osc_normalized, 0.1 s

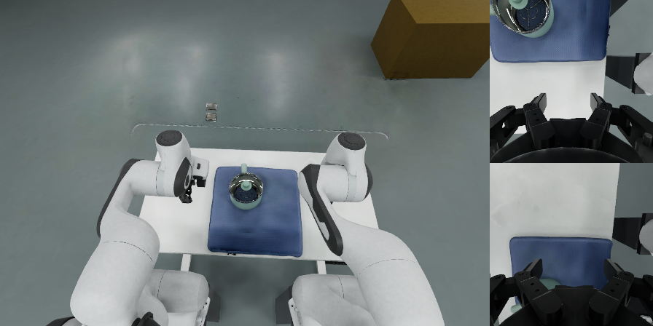R 338 -253 327, 3 -1 -100, -100 1 -3, 85. L 340 229 309, 0 1 -100, -100 3 0, 63. Camera -80 12 1181, 53 2 -84, 3 -100 0

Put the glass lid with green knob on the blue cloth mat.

[0.000, 0.000, 0.000, 0.000, 0.000, 0.000, -1.00, 0.076, -0.125, -0.042, -0.001, 0.000, -0.034, -0.13]
